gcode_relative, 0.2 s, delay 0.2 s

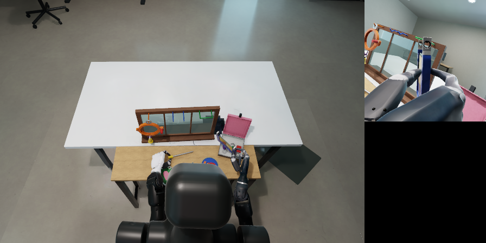R 421 -220 212, 73 63 28, 53 -77 36, 13, tips 1 94 166, 1 131 180, -12 97 120, -32 101 120, -51 103 118. L 457 116 11, 38 -58 -72, 92 33 22, 15, tips -13 112 155, -13 155 160, 5 116 106, 20 117 104, 41 119 104. Camera -81 41 1200, 56 1 -83, 3 -100 1

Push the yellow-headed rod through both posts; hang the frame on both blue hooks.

T1 G91 G1 X1.9 Y-2.6 Z-1.1 A1.8 B1.2 C4.4 S0.0
T2 G91 G1 X-0.3 Y-0.8 Z25.4 A1.1 B-3.1 C-2.2 S0.0
